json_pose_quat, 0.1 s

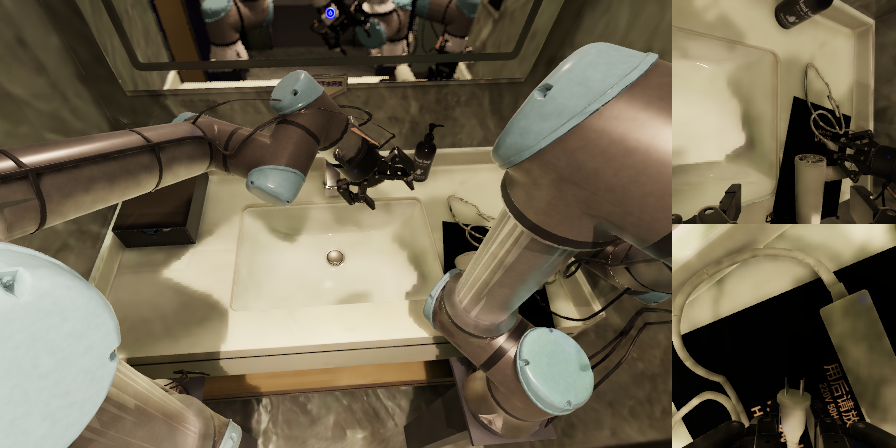R 318 -467 25, 10 11 -99, -82 58 -2, 26. L 351 -149 237, 0 -60 -80, 0 -80 60, 87. Camera -115 9 777, 60 -5 -80, -7 -100 1
{"right": {"position": [0.318, -0.467, 0.025], "rotation": [0.071, -0.460, 0.885, 0.024], "gripper": 0.026}, "left": {"position": [0.351, -0.149, 0.237], "rotation": [0.319, 0.948, 0.000, 0.000], "gripper": 0.087}}

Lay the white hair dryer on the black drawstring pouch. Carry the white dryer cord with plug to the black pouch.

{"right": {"position": [0.318, -0.466, 0.024], "rotation": [0.070, -0.460, 0.885, 0.025], "gripper": 0.000}, "left": {"gripper": 0.088}}
